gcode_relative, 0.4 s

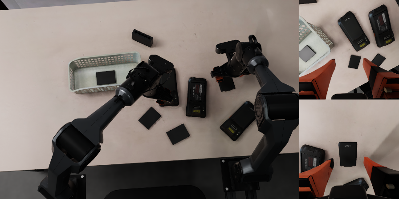R 351 -313 46, 0 0 -100, 15 -99 0, 81. L 296 -19 116, 8 -8 -99, -59 -81 2, 73. Camera 2 17 1105, 26 -3 -96, -10 -99 0

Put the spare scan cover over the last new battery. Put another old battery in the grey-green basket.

T1 G91 G1 X0.0 Y0.0 Z0.0 A0.0 B0.0 C0.0 S79.9
T2 G91 G1 X-80.3 Y-52.5 Z-26.2 A2.6 B1.9 C-18.5 S72.1
